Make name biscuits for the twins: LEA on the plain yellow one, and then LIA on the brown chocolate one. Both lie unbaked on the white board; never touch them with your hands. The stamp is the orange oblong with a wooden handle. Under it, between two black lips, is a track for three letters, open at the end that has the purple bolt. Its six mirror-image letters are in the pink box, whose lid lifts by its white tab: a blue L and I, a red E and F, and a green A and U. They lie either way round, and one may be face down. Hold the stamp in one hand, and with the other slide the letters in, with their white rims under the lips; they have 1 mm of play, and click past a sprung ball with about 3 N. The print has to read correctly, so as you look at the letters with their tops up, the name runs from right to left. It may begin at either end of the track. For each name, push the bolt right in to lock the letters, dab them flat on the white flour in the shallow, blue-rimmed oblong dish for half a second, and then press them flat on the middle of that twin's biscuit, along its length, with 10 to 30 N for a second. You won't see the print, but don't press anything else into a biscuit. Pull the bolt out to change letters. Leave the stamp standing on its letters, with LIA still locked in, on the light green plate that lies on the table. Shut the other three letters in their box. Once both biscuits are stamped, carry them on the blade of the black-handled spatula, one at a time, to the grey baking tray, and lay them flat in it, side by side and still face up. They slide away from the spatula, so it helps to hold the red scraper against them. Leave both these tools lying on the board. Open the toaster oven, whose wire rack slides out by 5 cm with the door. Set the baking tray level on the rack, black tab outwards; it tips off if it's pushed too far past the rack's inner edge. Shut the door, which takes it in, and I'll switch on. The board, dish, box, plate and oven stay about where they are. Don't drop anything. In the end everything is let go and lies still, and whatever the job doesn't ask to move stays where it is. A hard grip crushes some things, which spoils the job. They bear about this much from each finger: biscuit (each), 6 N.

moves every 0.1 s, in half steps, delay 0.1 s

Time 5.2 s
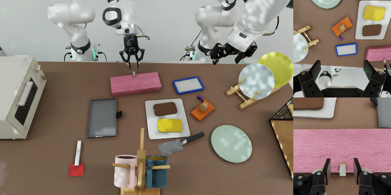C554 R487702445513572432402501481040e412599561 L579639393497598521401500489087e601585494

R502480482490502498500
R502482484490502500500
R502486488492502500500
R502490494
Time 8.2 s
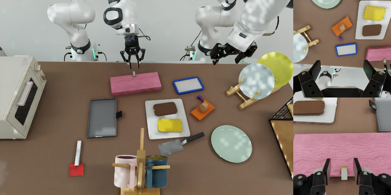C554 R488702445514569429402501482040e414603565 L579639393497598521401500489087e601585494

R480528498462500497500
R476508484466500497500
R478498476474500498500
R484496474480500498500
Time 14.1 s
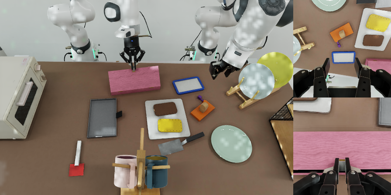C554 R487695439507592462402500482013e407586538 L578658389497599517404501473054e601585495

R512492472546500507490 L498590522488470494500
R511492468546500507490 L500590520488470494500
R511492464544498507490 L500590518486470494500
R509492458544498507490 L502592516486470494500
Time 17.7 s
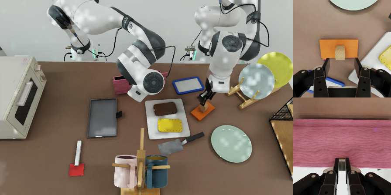C554 R497688414490573567402505480013e426617451 L576700391500600500424500435054e600584497

R466522469502504512490
R464524469502504512490
R468524473502504510490
R478520482502504506490
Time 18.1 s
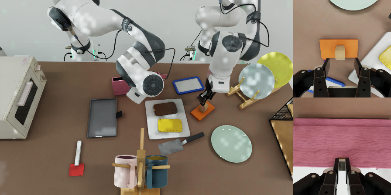C554 R495689411489573568402503481013e427618450 L576700391500600500424500435054e600584497

R488512492
R494502498
R496500502
hold
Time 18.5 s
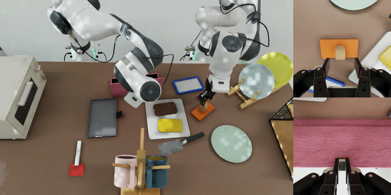C554 R493691409488572569402501482013e427621448 L576700391500600501424501435054e600584497

hold
hold
hold
hold
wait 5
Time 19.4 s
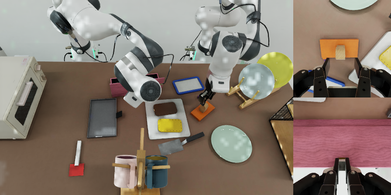C554 R493691409488572568402500482013e427621448 L576700391500600501424501435054e600584497

hold
hold
hold
hold
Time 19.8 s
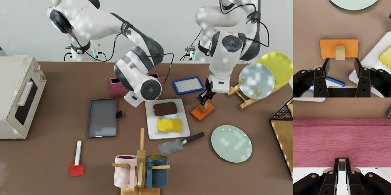C554 R493690410488573568402500482013e427620449 L576700391500600501424501435054e600584497

hold
hold
R500502500502500498540 L500500502500500500507
R500502500502500498540 L500500502500500500507
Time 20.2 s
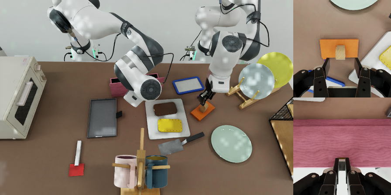C554 R493690410488573568402500482013e427620449 L576700391500600501424501435055e600584497

R500502500502500500540 L500500502500500500507
R502500500500498498530
R506498498500498498518
R506498500500498498506
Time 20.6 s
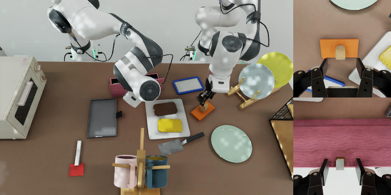C554 R492691410488572568402500482051e426620448 L576700391500600501424501435062e600584497

R506498498
R504498498
R504498496
R504500496
R504500496
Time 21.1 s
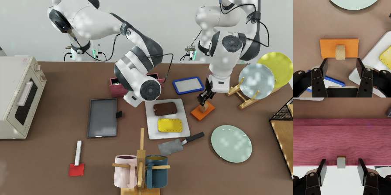C554 R492691410488572568402500482054e426620448 L576700391500600501424501435062e600584497

R504500496
R504500496
R504478478
R507458458500498500500
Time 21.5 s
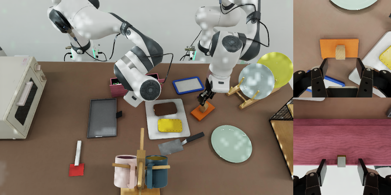C554 R493690410488572568402501482054e427620448 L576700391500600501424501435062e600584497

R507462458
R489466452490490490500 L494498510498510500500
R469474453484482482500 L484496520498520500500
R445474463478472476500 L473492534498536500500
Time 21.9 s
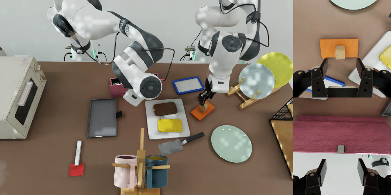C554 R492683404488574566403505477054e428622448 L576701391500600501422501437062e599584497

R430470473474470472500 L467488545498546500500
R418468485472468472500 L463482555498554500500
R408470499472466474500 L461478561498556502500
R404474506472466474500 L459478565498556502500
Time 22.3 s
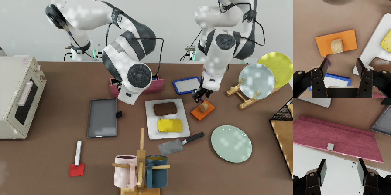C554 R486678398493582557409517463054e422614451 L571701395501600501411502455062e599584499

R404480508472464476500 L457478567498556502500
R404484510472466476500 L457478567498556504500
R406486510472466474500 L455478567498554504500
R410488511472468472500 L455478567500554506500
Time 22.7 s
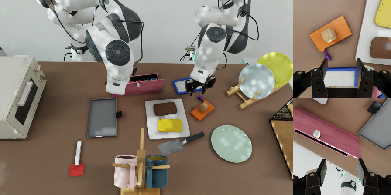C554 R474672395497591542423525442054e412598464 L565699403503600500401503485062e599583506

R414486513474470472500 L455480567500554506500
R414484513474470470500 L453480567500556506500
R416484511474470470500 L453480565500556506500
R416484509474470470500 L453480565500556506500
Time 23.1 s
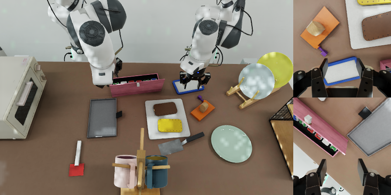C554 R464667393506595531440528426054e407589478 L559697410503600501401503513062e599583512

R416482509472472470500 L453480565500554506500
R416482507472472470500 L453480567500554506500
R416482507473472468500 L453480567500554506500
R416480505473472468500 L453480567500556508500
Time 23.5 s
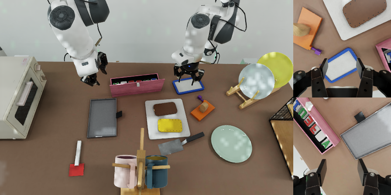C554 R453663392517596522459527413054e405584490 L553695418503600500408503539062e600582516

R418480503473472468500 L455480567500556508500
R418480503473474468500 L455480567500556508500
R420480501475474468500 L455480567500556506500
R422480501475474468500 L455480567500556506500
